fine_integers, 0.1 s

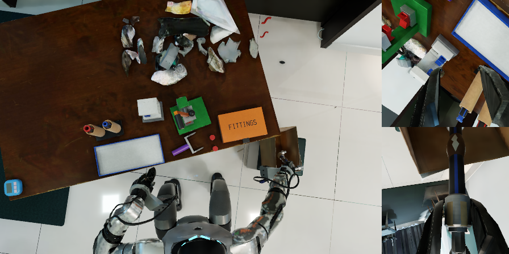R 204 -425 -99, 31 -53 -79, 95 9 31, 26. L 217 149 154, 60 -22 -77, -45 69 -56, 38. Camera 261 5 1189, 10 -1 -99, -5 -100 0
20428,-42499,-9917,17640,17656,-2215,2589,21721,14906,15439,-8740,23924,-5996,3795

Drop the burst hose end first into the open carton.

20220,-42712,-9895,17670,17604,-2398,0,21721,14906,15444,-8735,23940,-5982,3834
